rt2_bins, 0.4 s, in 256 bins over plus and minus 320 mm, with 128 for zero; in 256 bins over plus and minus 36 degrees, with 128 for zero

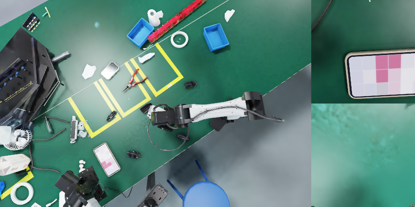R 233 -55 115, 16 17 -97, 38 -92 -10, 60. L 282 365 153, 3 9 -100, 95 -33 0, 97. Camera 240 18 1025, 9 -12 -99, -75 -66 1

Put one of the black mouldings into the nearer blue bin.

0 94 128 120 139 136 122 99 128 128 128 128 128 128 4
